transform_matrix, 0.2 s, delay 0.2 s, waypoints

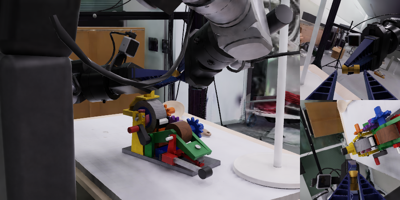R 259 -92 240, 19 88 -42, -19 -39 -90, 16. L 245 -75 236, 55 -80 22, -81 -45 37, 47. Camera -261 -909 385, 47 86 -21, 88 -48 0
right matrix: 0.962 -0.192 0.192 0.259 -0.255 -0.390 0.885 -0.092 -0.095 -0.900 -0.425 0.240; gripper: 0.016
left matrix: 0.197 -0.811 0.551 0.245 0.386 -0.452 -0.804 -0.075 0.901 0.371 0.224 0.236; gripper: 0.047

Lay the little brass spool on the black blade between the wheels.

right matrix: 0.963 -0.185 0.196 0.259 -0.256 -0.400 0.880 -0.092 -0.084 -0.898 -0.432 0.240; gripper: 0.000
left matrix: 0.199 -0.810 0.552 0.247 0.384 -0.454 -0.804 -0.079 0.902 0.372 0.220 0.237; gripper: 0.048
